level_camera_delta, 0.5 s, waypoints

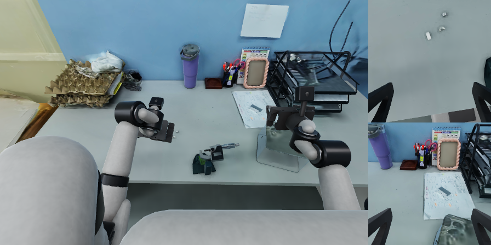R 333 415 476, -1 26 96, 100 0 1, 89. L -101 512 444, 9 87 48, 98 0 -18, 89. Base. Camera 677, 0 71 70, 100 1 0

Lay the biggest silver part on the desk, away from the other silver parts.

R500500500 B523491500
